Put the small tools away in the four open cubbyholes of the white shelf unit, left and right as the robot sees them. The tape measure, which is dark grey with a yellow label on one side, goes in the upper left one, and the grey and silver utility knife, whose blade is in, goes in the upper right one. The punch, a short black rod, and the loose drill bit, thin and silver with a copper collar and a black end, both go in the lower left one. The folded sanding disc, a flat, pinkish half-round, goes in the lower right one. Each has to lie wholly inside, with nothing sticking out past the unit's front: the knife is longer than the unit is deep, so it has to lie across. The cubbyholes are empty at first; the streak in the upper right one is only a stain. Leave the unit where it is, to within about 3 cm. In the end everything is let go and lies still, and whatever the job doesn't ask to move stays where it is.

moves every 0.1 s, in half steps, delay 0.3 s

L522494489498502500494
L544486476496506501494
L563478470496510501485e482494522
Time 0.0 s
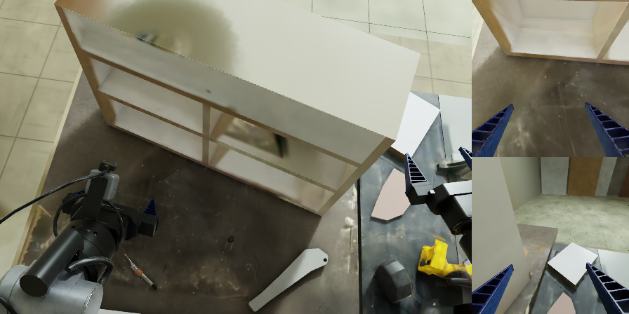C565 R602653327484525596599500516104e601671208 L464691315518560578597502476103e443683210

L565476470496508501488e473492528
L561478470497510503493
L563478470497510503488
L563478470496508501488e497492542
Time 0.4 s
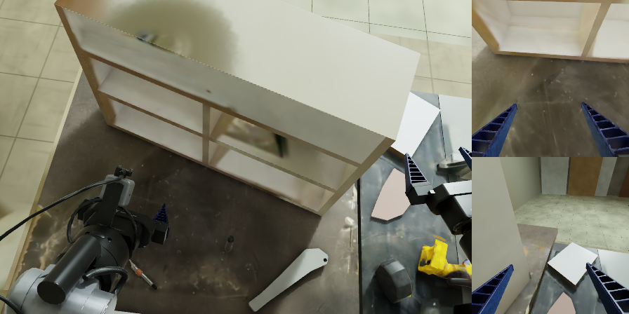C565 R602653327484525596599500516104e601671208 L474688309521563575596501472088e442683212

L565476470496510501493e488488550
L561478468497512503488
L565476468496510501489
L565478470496508501493e513484552
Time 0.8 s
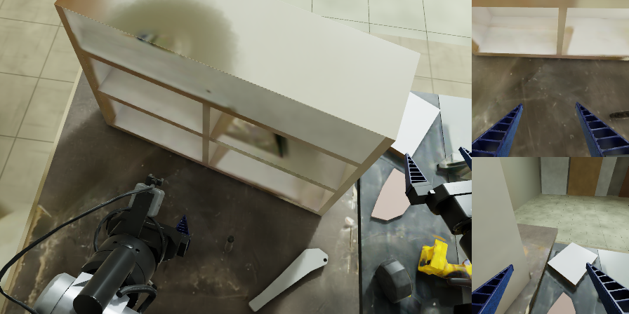C565 R602653327484525596599500516104e601671208 L486684302524566571594501467076e443682220

L563476470498510500488e434436612
L556480474498510502488
L540482479499510506493
L535486484501508504500
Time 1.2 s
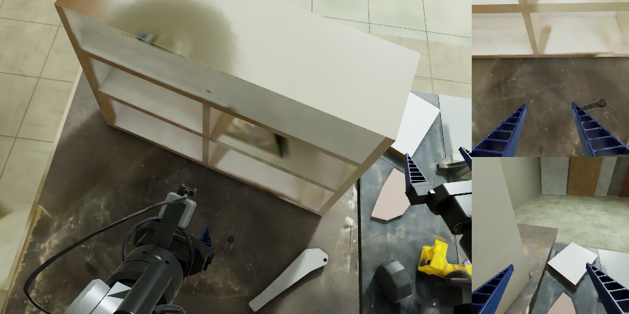C565 R602653327484525596599500516104e601671208 L500680295529569567592498462060e442676233

L521492491
L516496490498504502492e497460535
L516494490498504502492e498456539
L518490496
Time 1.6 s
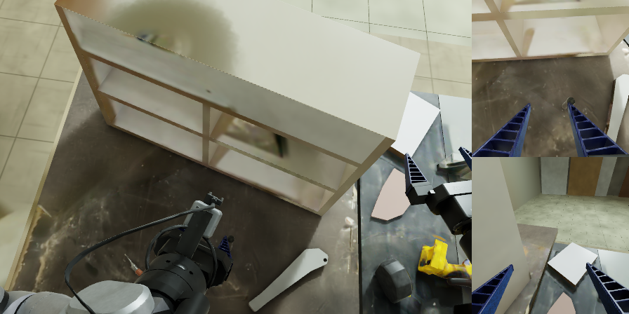C565 R602653327484525596599500516104e601671208 L507677292531569565591500458054e433661251

L517496494
L513498493498502500500e503470522
L511496494e497466523
L510494498
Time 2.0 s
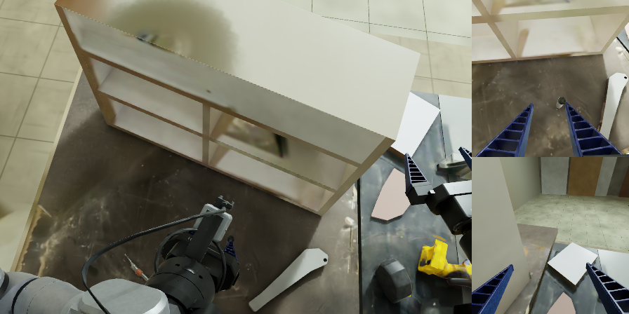C565 R602653327484525596599500516104e601671208 L510676290531570564590500456047e433655256

L511496496500504502500
L509498494e498468519
L505498497e493468516
hold
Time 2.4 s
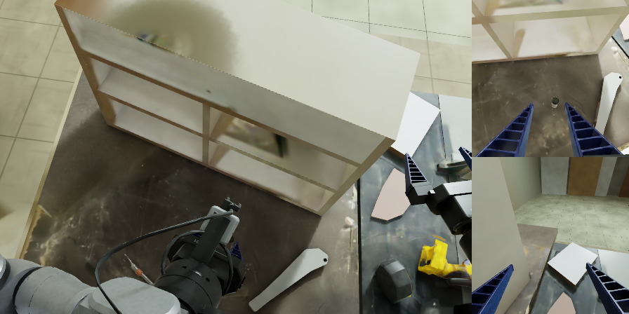C565 R602653327484525596599500516104e601671208 L512676289532571563589500455047e434651260

hold
hold
hold
L503524505
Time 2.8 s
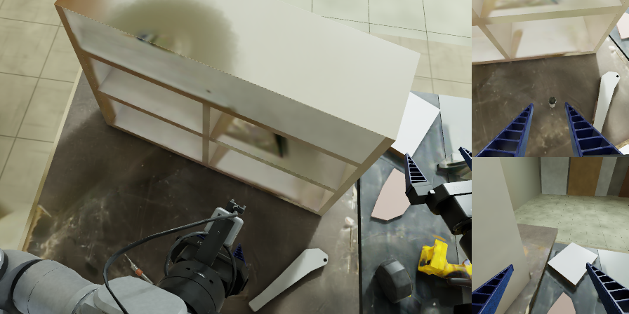C565 R602653327484525596599500516104e601671208 L513675288532571563589500454047e434648261

L506546509
L504558507
L504550507e485496495
L501540506e486488501
L499522506
L501518504
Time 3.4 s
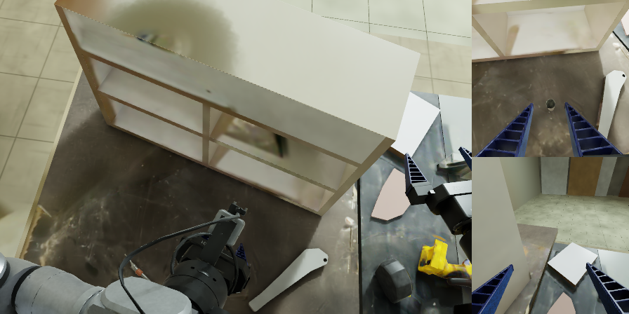C565 R602653327484525596599500516104e601671208 L514685290533571563589500454047e432650259

L503518503
L500520502
L502516502e497492503
L502514502e497488505
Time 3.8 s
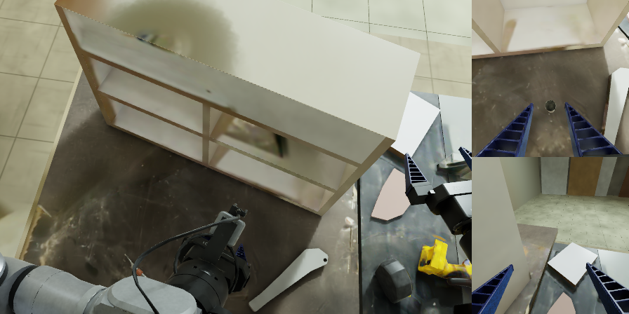C565 R602653327484525596599500516104e601671208 L514689291532571563589501454047e431649259

L501512504
L500512502
L500512502
L500508500
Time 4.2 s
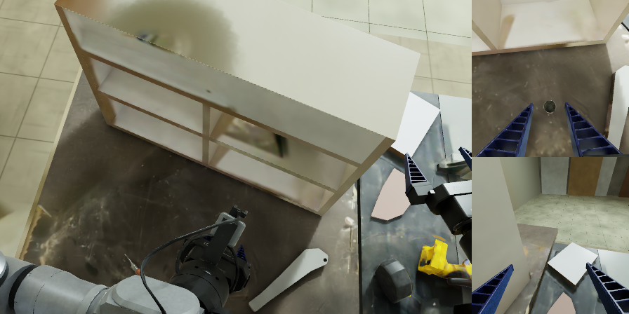C565 R602653327484525596599500516104e601671208 L515692292532571563589500454047e430649260

hold
hold
hold
L500502500500500498460
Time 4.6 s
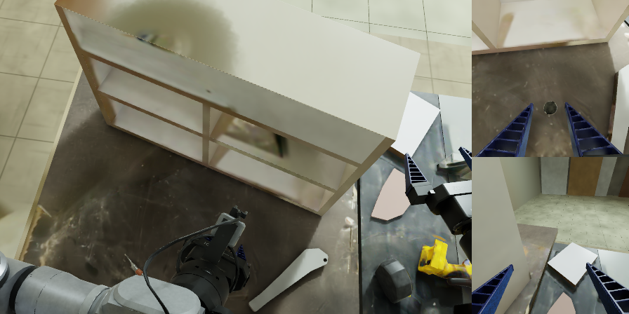C565 R602653327484525596599500516104e601671208 L515693292532571563589501454047e430649259

L500502500500500498460
L498500500500500500467
L500498500500500500487
L500498500500500500487
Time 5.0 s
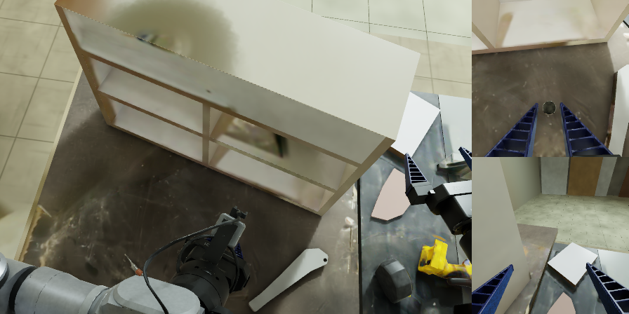C565 R602653327484525596599500516104e601671208 L515694292533571563589500454014e430649259

L500500502500500500487
L502500502
L502498500
L500500500
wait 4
L498468502500498498490
L498438502497496497490
L494438511495486485490
L485460517491476477490
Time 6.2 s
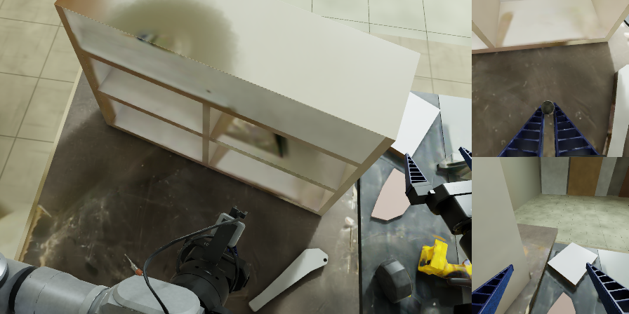C565 R602653327484525596599500516104e601671208 L514692291532572562589500455014e430648259

L479488517487472476490
L481500516487474476490e470498486
L479510515485474477490e468500484
L477508517485472477490
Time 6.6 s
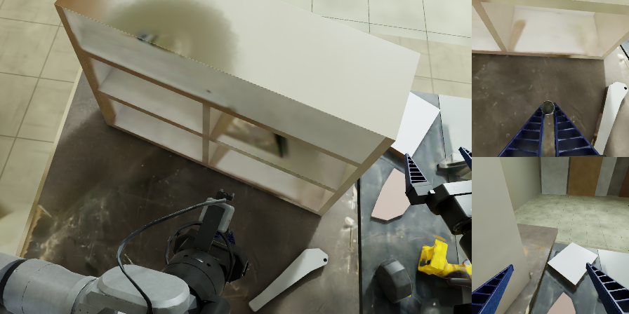C565 R602653327484525596599500516104e601671208 L512683294533571563594485468014e427647259

L479510517485472477490
L479510517487472476490
L477510517487472476490
L477508517485472477490
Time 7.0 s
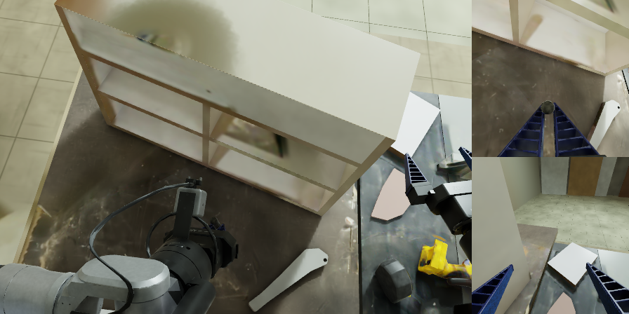C565 R602653327484525596599500516104e601671208 L508684298533572561593466489014e422648256

L477508517485472477490
L479508517487472476490
L479510515485472477490
L479510515485472477490
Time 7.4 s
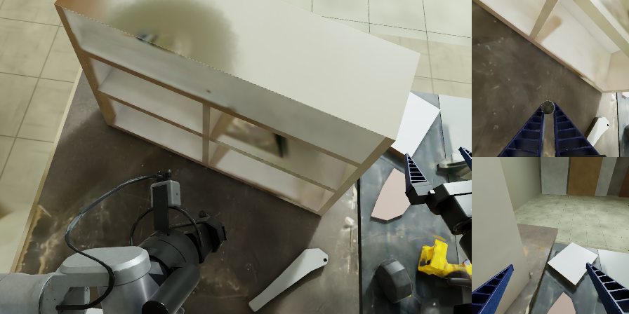C565 R602653327484525596599500516104e601671208 L504686301533572561586450512014e418651251

L478510519485472477490
L479510517485472477490
L479508517487470476490
L481508514485472477490
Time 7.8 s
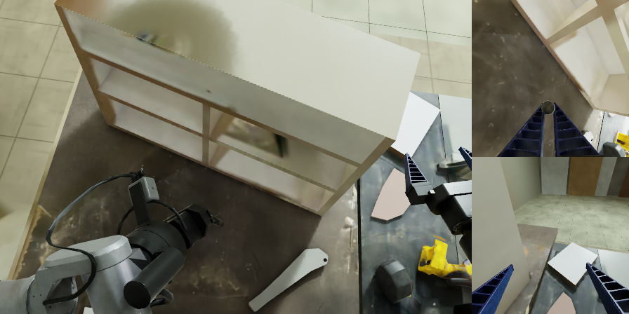C565 R602653327484525596599500516104e601671208 L500688305534573560572439534014e416655246

L481510516485472477490
L481508516485472477490e507528474
L481510514485472477490e509528474
L479510517485470477490
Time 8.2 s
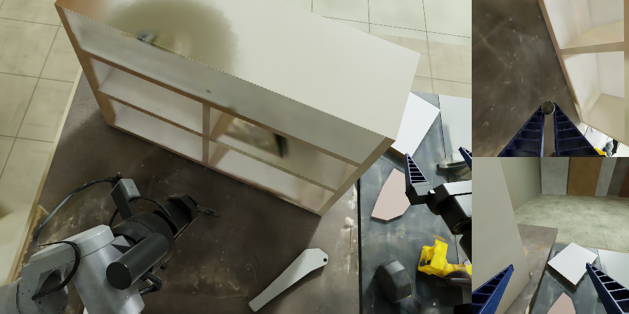C565 R602653327484525596599500516104e601671208 L496689308534573559551433554014e415658241

L479510517485472477490
L481508516485472477490
L481508516485470479490
L483508514485472477490
